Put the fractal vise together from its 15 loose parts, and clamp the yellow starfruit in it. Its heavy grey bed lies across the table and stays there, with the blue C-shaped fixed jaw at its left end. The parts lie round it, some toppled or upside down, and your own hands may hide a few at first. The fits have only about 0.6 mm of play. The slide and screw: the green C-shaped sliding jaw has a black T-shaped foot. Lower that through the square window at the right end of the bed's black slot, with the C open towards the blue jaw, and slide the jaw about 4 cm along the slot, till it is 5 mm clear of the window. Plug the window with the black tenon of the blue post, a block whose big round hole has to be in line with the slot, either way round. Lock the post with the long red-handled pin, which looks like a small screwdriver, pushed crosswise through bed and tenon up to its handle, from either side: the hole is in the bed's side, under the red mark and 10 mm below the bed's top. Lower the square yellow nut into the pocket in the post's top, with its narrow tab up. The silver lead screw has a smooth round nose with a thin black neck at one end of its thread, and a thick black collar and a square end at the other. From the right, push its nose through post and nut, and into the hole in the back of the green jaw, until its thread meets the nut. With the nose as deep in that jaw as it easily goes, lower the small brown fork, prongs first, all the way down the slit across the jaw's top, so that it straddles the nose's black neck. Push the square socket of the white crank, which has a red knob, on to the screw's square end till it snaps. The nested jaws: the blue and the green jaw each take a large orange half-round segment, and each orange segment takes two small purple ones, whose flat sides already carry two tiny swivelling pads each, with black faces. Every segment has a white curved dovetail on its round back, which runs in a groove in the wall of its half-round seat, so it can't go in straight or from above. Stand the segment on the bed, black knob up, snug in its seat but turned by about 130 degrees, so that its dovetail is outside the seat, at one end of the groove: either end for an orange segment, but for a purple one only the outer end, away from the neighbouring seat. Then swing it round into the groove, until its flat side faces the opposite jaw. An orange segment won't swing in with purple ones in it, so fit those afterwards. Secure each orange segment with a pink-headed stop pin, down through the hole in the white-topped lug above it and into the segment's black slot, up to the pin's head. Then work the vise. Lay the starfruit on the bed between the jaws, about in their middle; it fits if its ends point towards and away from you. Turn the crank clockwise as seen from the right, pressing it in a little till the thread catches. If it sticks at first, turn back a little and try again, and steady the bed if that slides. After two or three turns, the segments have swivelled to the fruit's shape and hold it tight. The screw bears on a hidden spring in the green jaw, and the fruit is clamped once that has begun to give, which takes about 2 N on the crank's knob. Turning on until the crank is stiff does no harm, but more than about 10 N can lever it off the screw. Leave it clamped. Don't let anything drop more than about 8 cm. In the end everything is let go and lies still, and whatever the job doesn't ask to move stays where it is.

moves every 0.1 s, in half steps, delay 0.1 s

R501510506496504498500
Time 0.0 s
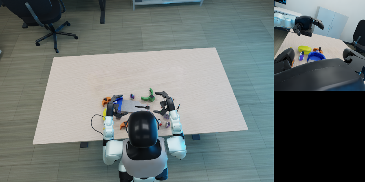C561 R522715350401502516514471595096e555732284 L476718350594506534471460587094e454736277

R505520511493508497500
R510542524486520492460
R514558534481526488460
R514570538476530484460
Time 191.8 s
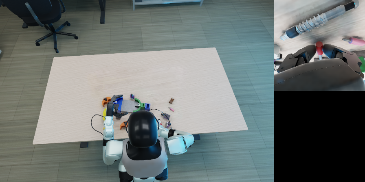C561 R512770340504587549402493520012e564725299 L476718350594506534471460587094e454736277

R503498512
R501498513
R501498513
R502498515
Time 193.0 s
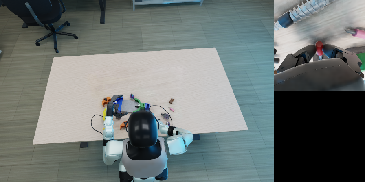C561 R513770346504587549402493520012e563724302 L476718350594506534471460587094e454736277

R500500500
R500500500500500500492
R500498500
hold
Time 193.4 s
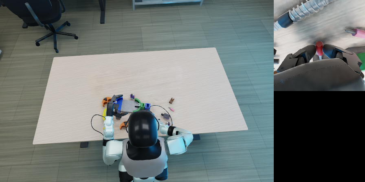C561 R513770346504587549402493520012e563725302 L476718350594506534471460587094e454736277

hold
R503494505
R505490509502502499492
R505492509
R504494510
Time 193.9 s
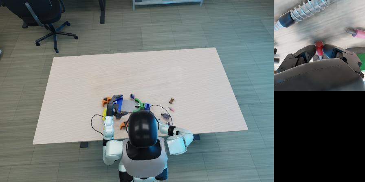C561 R513770346504587549402494520012e563724302 L476718350594506534471460587094e454736277

R504494510
R501494509
R501494509
R499492510
R499492510
R499492510
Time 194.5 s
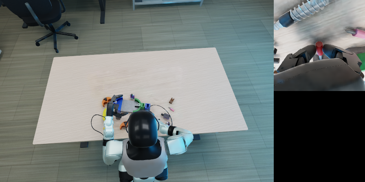C561 R513770346504587548402494520012e563724302 L476718350594506534471460587094e454736277

R499492510
R502492511
R503494508
R501496506
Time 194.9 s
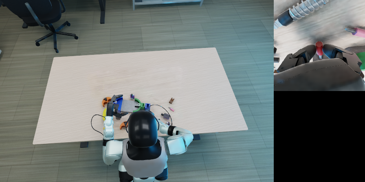C561 R513770346505587549402494521012e563724303 L476718350594506534471460587094e454736277

R502496503
R502498503
R502498503
R502498503
hold
R500498504
R500496507
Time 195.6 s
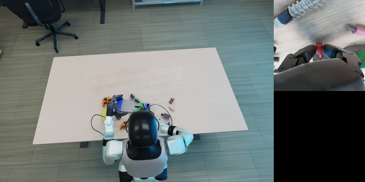C561 R513770347504587549402493521012e563724303 L476718350594506534471460587094e454736277

R501496509
R500498507
R501500509
R501498509
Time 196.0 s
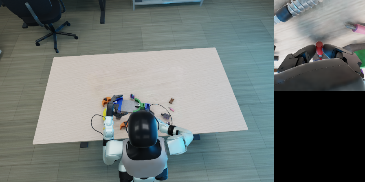C561 R513769348504587549402493521012e563724303 L476718350594506534471460587094e454736277

R502498511
R501500513
R502498518
R502498518
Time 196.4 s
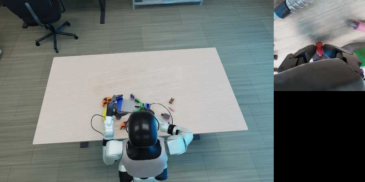C561 R513769349504587549402493520012e563724304 L476718350594506534471460587094e454736277

R502498518
R503498520
R501498516
R499498510
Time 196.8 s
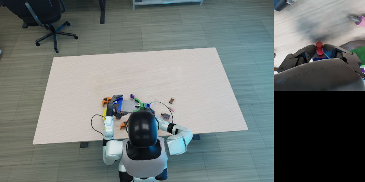C561 R514769351504587549402493520012e562723305 L476718350594506534471460587094e454736277

R499498506
R500498504
R500498504
R500498504
R500498504
R500498504
R504492510
R506488513
R506488513
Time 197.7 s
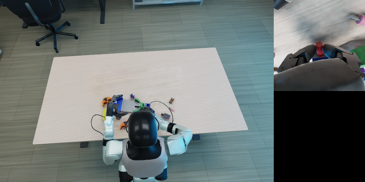C561 R514769352504587549402493520012e562723305 L476718350594506534471460587094e454736277

R507490512
R505492511
R505492511
R505492511
R503490512
R505490511
R504492510
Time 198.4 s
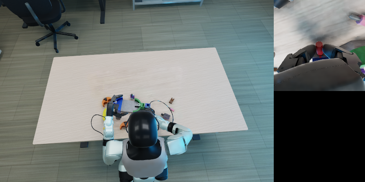C561 R514769352504588547402494520012e563723306 L476718350594506534471460587094e454736277

R504492510
R504492510
R503492508
R503492508
R503492508
R503492508
R503492508
R504492510
R503492508503502501518
R503492508503502501518
R503492508504502500514
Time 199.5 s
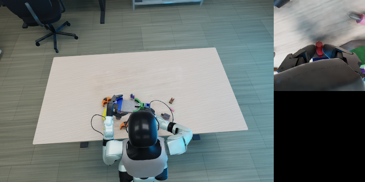C561 R514768353505587549403493521014e563723306 L476718350594506534471460587094e454736277

R495508489496496498508
R494516478492494498506
R497514483494496499505
R498508489497498499505
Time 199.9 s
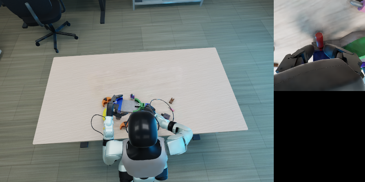C561 R515767354505586550403493522019e563722307 L476718350594506534471460587094e454736277

R500504496499498498505
R499502498500500500505
hold
hold
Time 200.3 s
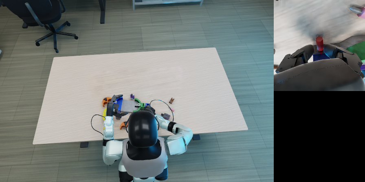C561 R514768353505587549403493521019e563723306 L476718350594506534471460587094e454736277

hold
hold
R501494497 L496498498498500504500
R500490496 L492498495498502508500
R500476488 L478496488494502520460
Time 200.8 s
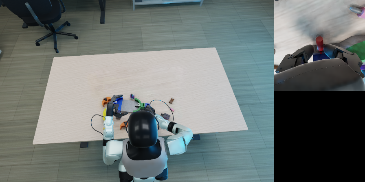C561 R514768353505587549403493522020e563722306 L476718350594507533472460587094e453735277

R502466485 L468496482492504529460
R523452488494506501500 L460494478487504536460
R540444496489510505500 L458492477487504536460
R556446503482516509500 L458492477486502534468
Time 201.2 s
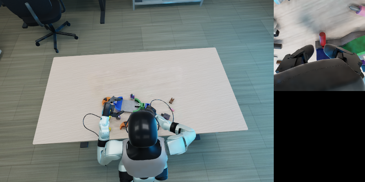C561 R517762351507587549403494523020e567720305 L470717347592526529482461590055e447732276

R558450506479518511500 L460492478488502531480
R543462509483516511500 L469492484492500521490
R547462511483516511500 L467492485491502524500
R554460511480516510500 L462492484490502530500
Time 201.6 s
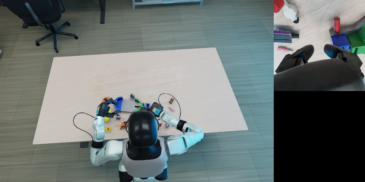C561 R527755352507592539406493533020e575712304 L465716344586544525491464593031e439727275

R553464510484514508500 L464492484491500527500
R546462509483514511500 L463494483491500527500
R554458511483516511500 L458494481488500531500
R551462513485516507500 L461494486492500529500
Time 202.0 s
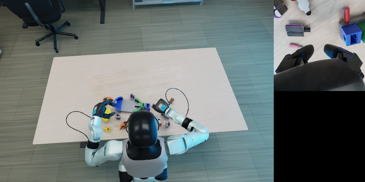C561 R537749354507595529409494542020e580706302 L460715340578559519500469595031e434722274

R551460513485516509500 L461496486494500528500
R558458514482518509500 L456500482491500531500
R554460516485516507500 L458500486492500529500
R550458516486516511500 L458504489495498529500
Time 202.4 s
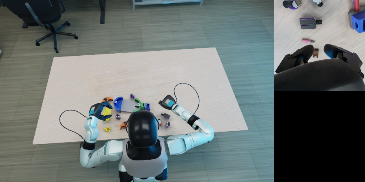C561 R546743355506598519414496550020e583698301 L455716337568573512508476597031e430717272

R560456517485518509500 L457510487493500530500
R563454518486518508500 L458510489493498530500
R560452517485520509500 L456520485494500532500
R565448518483520511500 L452532483493500537500
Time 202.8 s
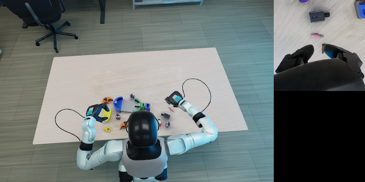C561 R555738357504600509418498558020e584692300 L449718334555583507514483598031e428713269

R549458514488516507500 L459524488495500529500
R535470511493512507500 L461534491496500528500
R527476509496510505500 L459548490495500529500
R522476510499508506500 L460552489494498528500
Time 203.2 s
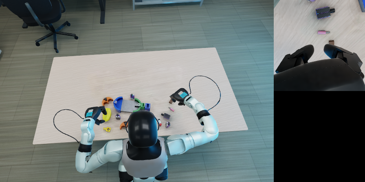C561 R562733358501600500423501563020e584690301 L444725331541591501518491598031e428711266

R517480508500506504500 L466558491496500524500
R510482508502504503500 L469566491497500521500
R507482507 L469568491497500521500
R504484507504504502500 L472572494497498518500
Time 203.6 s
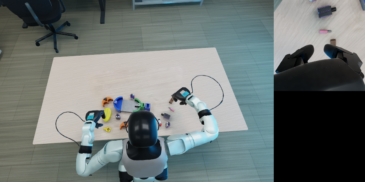C561 R564732358500600498423501564020e584689301 L440735329529596497521497598031e430711263

R504484507504504502500 L475576494496498517500
R507486507504506502500 L475582494495498515500e504508500
R506490506 L481554495497498511500
R502494503 L483550496498498508500
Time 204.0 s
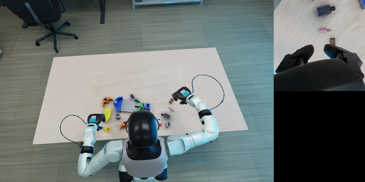C561 R564731359500600499424500565020e584689301 L438748327522597495521501598031e431713262

L486544500501498506500
L486550500500498507500
L485542498500498507500
L486534500499498506500
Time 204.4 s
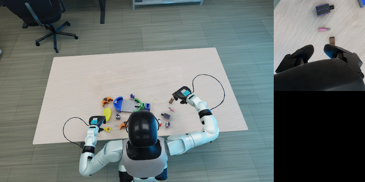C561 R565730359499600500425499566020e584689301 L437756327519598494522501598031e432715263

L487526498
L487520498
L487516498
L488516500
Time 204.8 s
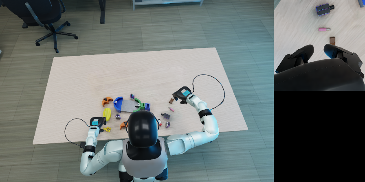C561 R565730359499600500425499566020e584689301 L437761327519598493522502598031e432716264

L488516500
L488516500
L488512500
L488506500
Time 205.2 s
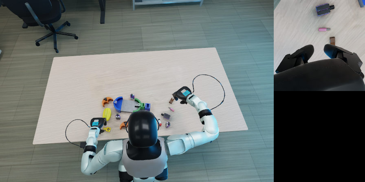C561 R565730359499600500425499566020e584689301 L437764327518598493522502598031e433717264

L488500500
L489498502
L489498502
L488498500
L489498502
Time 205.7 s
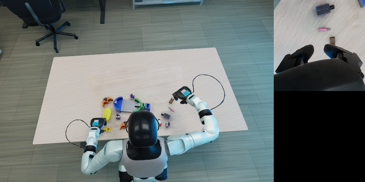C561 R565730359499600500425499566020e584689301 L436765327518598493522503598031e433718264

L493498500
L496500500
hold
hold
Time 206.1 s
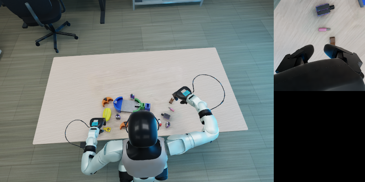C561 R565730359499600500425499566020e584689301 L435765327517598494521502598031e433718264

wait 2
L500504500501498502500
L500510500
L502518499501496502500
L503522498498496501500
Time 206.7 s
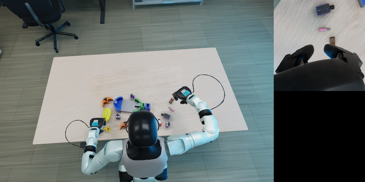C561 R565730359499600500425499566020e584689301 L435765327517598495520502598031e433718264

L503522498498494501500
L503516498
L505516497
L505516497
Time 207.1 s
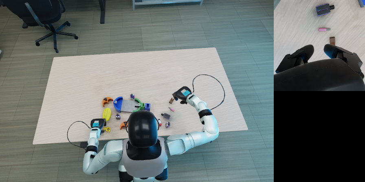C561 R565730359499600500425499566020e584689301 L435768327516599495518502598031e435720265

L505518497
L503514498
L503510498
L503506498499500498471
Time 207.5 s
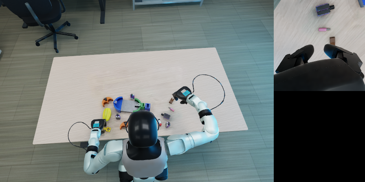C561 R565730359499600500425499566020e584689301 L435770327515599495517502599031e435720265

L506504499499502498471
L506504499499502498481
L506502499501502497491
L503502498499500498491
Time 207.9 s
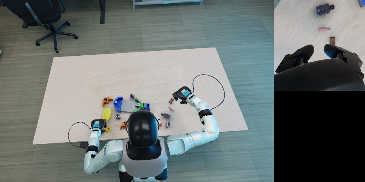C561 R565730359499600500425499566020e584689301 L435771327516599495517502598013e435721265

L503502498499500498491
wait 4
L500496500
L498488501501498502491
L487474513508494502491
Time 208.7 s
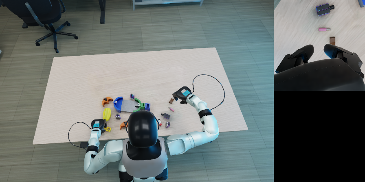C561 R565730359499600500425499566020e584689301 L436771327516599495518503598013e435721265

L474460530518488506491
L458452547526482508491
L450448557530476510491
L457458548526480508491
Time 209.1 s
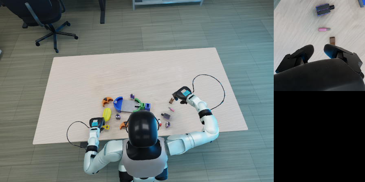C561 R565730359499600500425499566020e584689301 L432766331513599503511495599013e435721265

L450456545527478509491
L442450547530474510491
L436442549535470511491
L434442545535470511491
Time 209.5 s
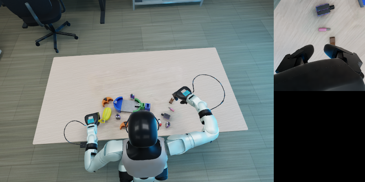C561 R565730359499600500425499566020e584689301 L425759339508598520498480598013e435722268

L433440539535470511491
L430438536535468511491
L429434530535466511491
L427432526534466509491
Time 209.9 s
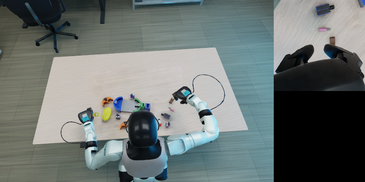C561 R565730359499600500425499566020e584689301 L415751345499592539482462591013e436724271

L430436520534466509491
L433438513533466508491
L433440506532466506491
L431438503533464508491
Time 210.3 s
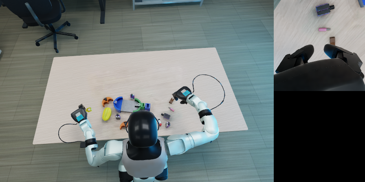C561 R565730359499600500425499566020e584689301 L404742349488584553467446577013e437725275

L431442495532462506491
L435446491531462504491
L439450486531462504491
L443454484528464504491
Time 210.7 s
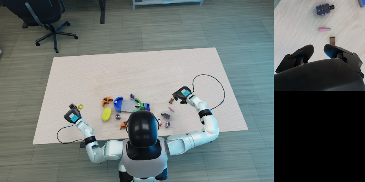C561 R565730359499600500425499566020e584689301 L394734348475574563452434558013e438727279

L444460478527464502491
L444462474527462502491
L449470470527460498491
L451474467526460496491
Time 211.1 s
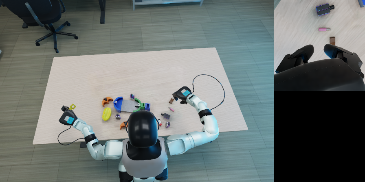C561 R565730359499600500425499566020e584689301 L385729344461564566441427536013e439728283

L457480465523460495491
L462486465523462495491
L466494464522462494491
L470500462521462492491
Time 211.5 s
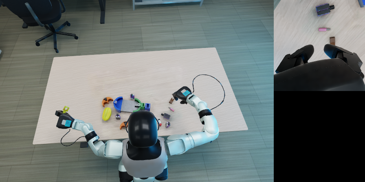C561 R565730359499600500425499566020e584689301 L378728338449558564432428511013e441729288

L476506465517462489491
L482510467514464489491
L488518470513464487491
L494524468512464485491
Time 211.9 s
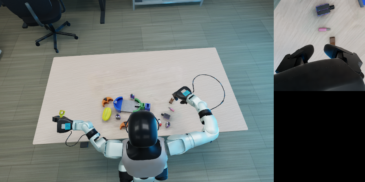C561 R565730359499600500425499566020e584689301 L375732332441557557426434488013e444729292

L501532471512464481491
L508536474509464480491
L515538479508466479491
L523542484505468478491
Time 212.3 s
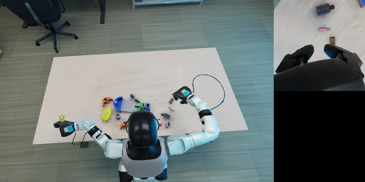C561 R565730359499600500425499566020e584689301 L376739327437562547422446467013e447729297

L531544490502470477491
L540548496500472474491
L548548501498474471491
L554546507497478472491
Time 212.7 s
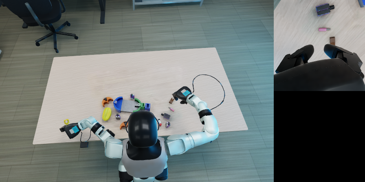C561 R565730359499600500425499566020e584689301 L383750324442572537422461451013e451729303

L540528508496486482491
L545524512496490482491
L551522518495490480491
L546518521496494482491
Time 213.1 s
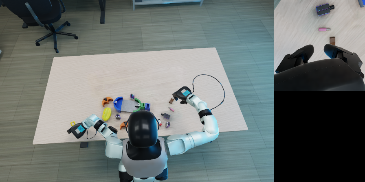C561 R565730359499600500425499566020e584689301 L392758324451582529422473444013e455728307

L545514519494496483491
L554514523493498481491
L560516529492498479491
L562510528490500480491
